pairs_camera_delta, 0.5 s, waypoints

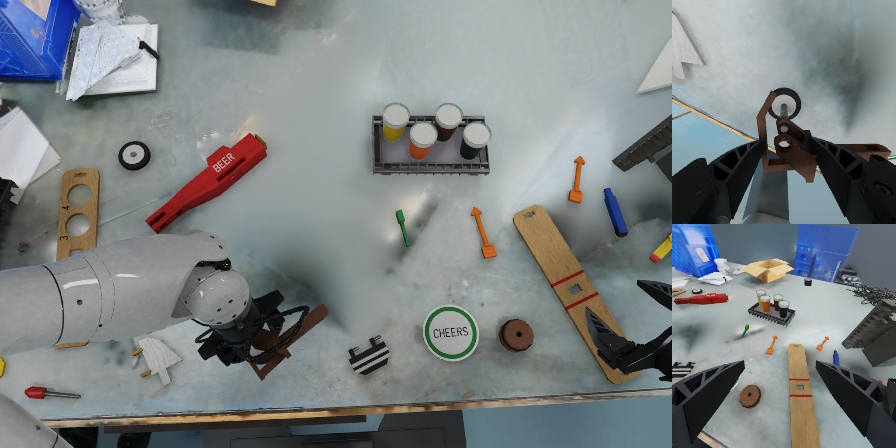R 408 117 789, -34 -49 80, 90 -42 12, 89. L -128 200 916, 16 52 84, 78 -59 22, 62. Camera 1026, 0 -34 -94

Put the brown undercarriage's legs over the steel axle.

L: position x=+0 y=+7 z=+18 rotation rx=-0.1 ry=-0.1 rz=-0.1 grip=-41
